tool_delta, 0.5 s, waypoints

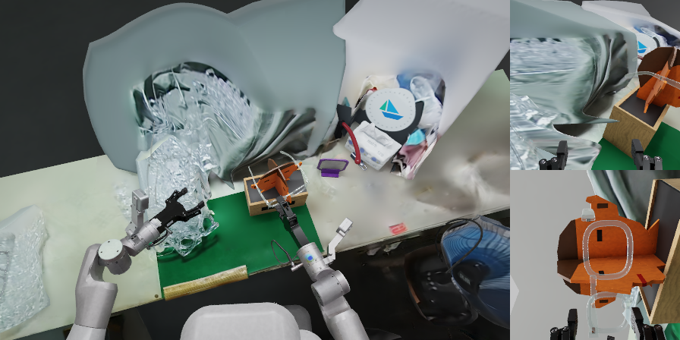R 67 957 356, -46 2 89, 0 100 -2, 58. L -191 975 385, 68 19 71, 73 -24 -64, 70. Camera 1133, -1 90 44, 100 1 0

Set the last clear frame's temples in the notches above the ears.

R500502461499500500512 L500500500500500500501
